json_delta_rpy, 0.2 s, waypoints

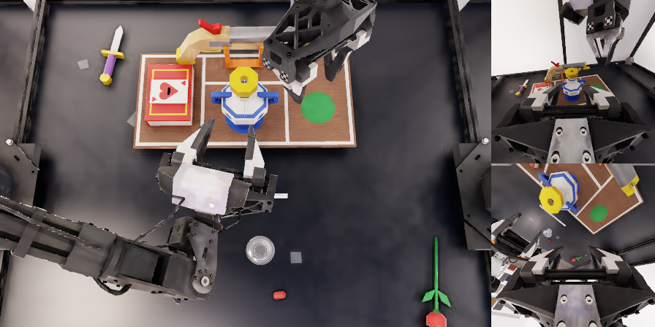R 120 -93 209, -32 -3 -95, 63 -75 -19, 59. L 63 23 182, 95 -20 -22, -21 -98 0, 50. Camera -131 -2 693, 27 1 -96, 0 -100 -1

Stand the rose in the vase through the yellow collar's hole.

{"right": {"position": {"x": -23.3, "y": -56.6, "z": -19.8}, "rotation": {"roll": 4.0, "pitch": 2.1, "yaw": 14.6}, "grip": 1.00}, "left": {"position": {"x": -1.1, "y": 1.7, "z": 3.4}, "rotation": {"roll": -0.4, "pitch": -0.5, "yaw": -0.7}, "grip": 0.84}}
